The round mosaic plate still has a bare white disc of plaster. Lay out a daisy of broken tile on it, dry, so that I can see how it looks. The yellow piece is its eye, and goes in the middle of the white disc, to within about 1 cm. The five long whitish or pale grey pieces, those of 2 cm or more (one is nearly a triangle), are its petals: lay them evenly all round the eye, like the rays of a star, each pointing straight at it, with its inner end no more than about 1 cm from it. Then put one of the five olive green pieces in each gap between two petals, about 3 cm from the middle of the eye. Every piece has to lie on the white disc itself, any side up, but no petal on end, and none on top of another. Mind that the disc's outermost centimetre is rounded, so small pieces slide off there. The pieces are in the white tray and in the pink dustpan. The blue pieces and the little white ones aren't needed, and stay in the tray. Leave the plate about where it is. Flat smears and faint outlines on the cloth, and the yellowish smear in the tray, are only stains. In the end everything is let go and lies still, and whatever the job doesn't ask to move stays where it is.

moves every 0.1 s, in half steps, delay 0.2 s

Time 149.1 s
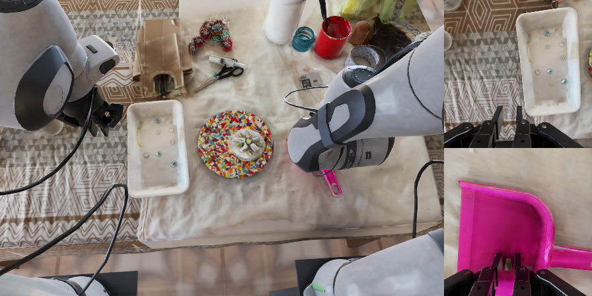C566 R563714340500600499539499408020e569551282 L438667334500600500600500501021e419549227

R500500500500500500485
R500500498500500500495
R500500498500500500495
R500500498500500500495
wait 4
R501488492
R501474488498500502495
R501466488
R501458486
R499440486
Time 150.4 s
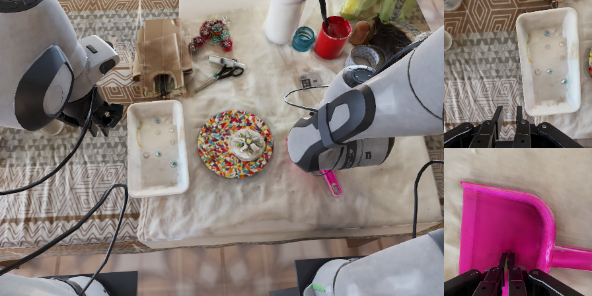C566 R563714340500600500539500408006e569551281 L438667334500600500600500501021e419549227

R497424486498498500495
R472422497498484500495
R449426509498472498495
R443440510498468498495
R430458521498466498495
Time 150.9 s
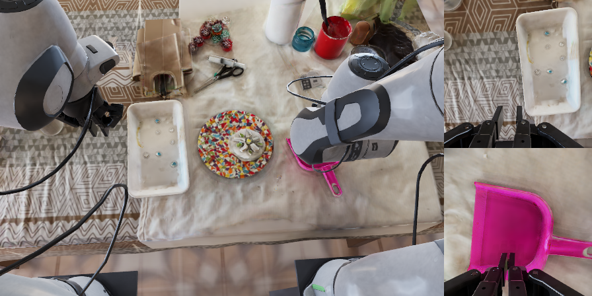C566 R561705341499600500541500409006e571548273 L438667334500600500600500501021e419549227

R423474526496466498495
R414486533496466498495
R431494527494472497495
R428500531494472497495
R426504533494470497495
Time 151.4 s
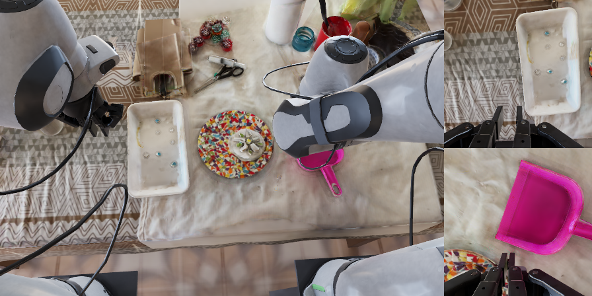C566 R548699346499600502559503419006e569547268 L438667334500600500600500501021e419549227

R416504538494468495495
R430506531494474495495
R435508529492470495495
R445510527494466495495
R453508525494466495495
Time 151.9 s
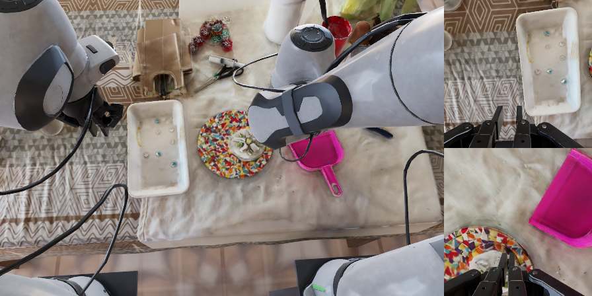C566 R534699351498600502572503430006e566549274 L438667334500600500600500501021e419549227

R466512519494472495495
R478516514495480493495
R489522507495488493495
R496524504497492494495
R498522504496494496495
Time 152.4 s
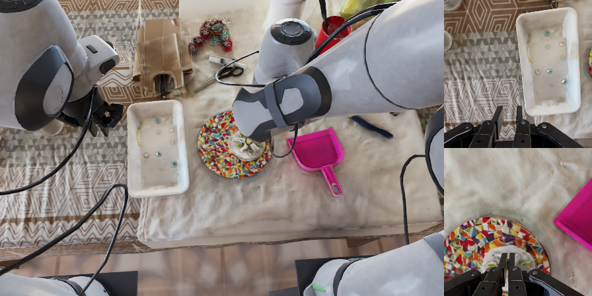C566 R527701355498600501582503443006e563551280 L438667334500600500600500501021e419549227

R497520506498496496495
R497520510
R495518510
R497512512
R497508512
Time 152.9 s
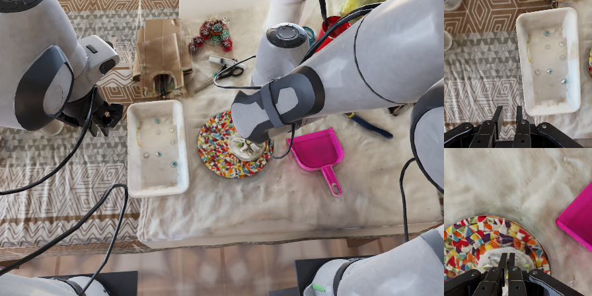C566 R527704354499600499583501444006e562552283 L438667334500600500600500501021e419549227

R497502512
R497500512
R497500510
R497500508
R500506504
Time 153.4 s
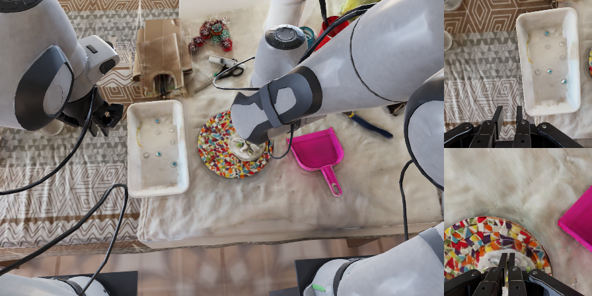C566 R527705354499600499584501445006e561553285 L438667334500600500600500501021e419549227

R500512502
R500510500
R500508500
hold
hold
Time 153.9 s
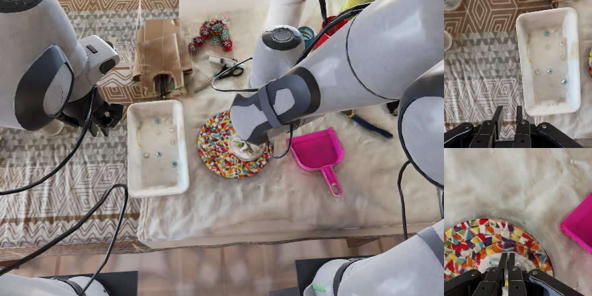C566 R527707355500600500584500446006e560553286 L438667334500600500600500501021e419549227

hold
hold
hold
hold
hold
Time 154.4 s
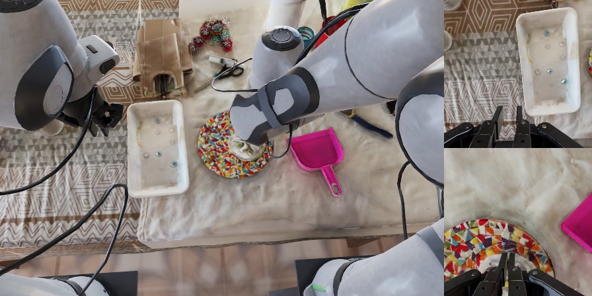C566 R527707355500600500584500446006e560553286 L438667334500600500600500501021e419549227

hold
hold
R500500500500500500514
R500500500500500500513
R500500500500500500511
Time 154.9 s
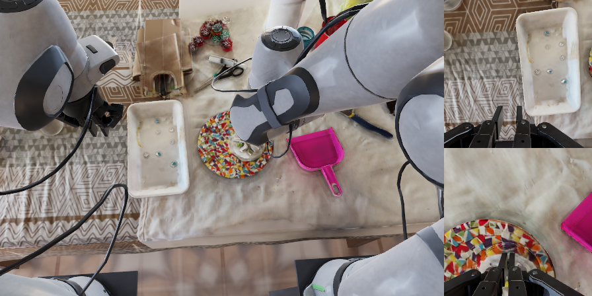C566 R527707355500600500583500445007e560553286 L438667334500600500600500501021e419549227

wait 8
R503486492498498500500
R508474485
R508464485
R508458485
R510446481
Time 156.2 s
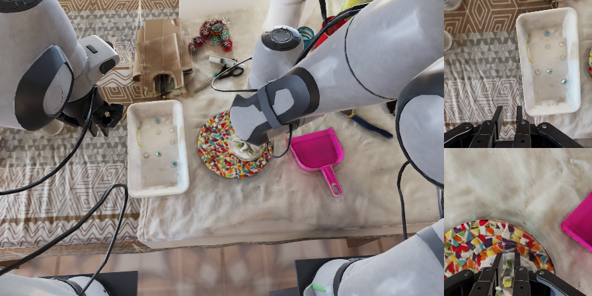C566 R527706356500600500583500445019e560553286 L438667334500600500600500501021e419549227

R510440479494498499500
R529422471494488499540
R546408466496480500540
R577396458496472500540
R602390450496468502540
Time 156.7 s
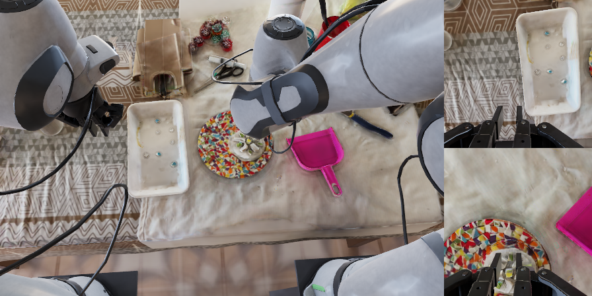C566 R528698356501600501585500448032e564550278 L438667334500600500600500501021e419549227

R610404445496468502540
R602422442498472504537
R586442444498474504527
R559462450496480504517
R551476455496480502507
